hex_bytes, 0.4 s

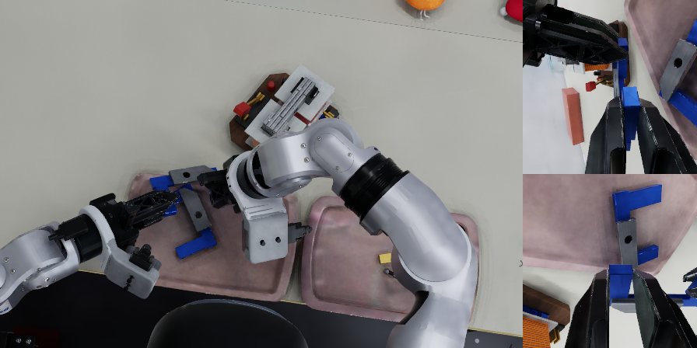R -47 845 184, -41 91 -3, -88 -41 -26, 16. L -110 827 177, 76 46 47, -32 88 -35, 9. Camera 916, 0 97 25, 100 0 0

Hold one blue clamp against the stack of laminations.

8007FF80C8008008009F07F87FD7F97F97F8807FFF
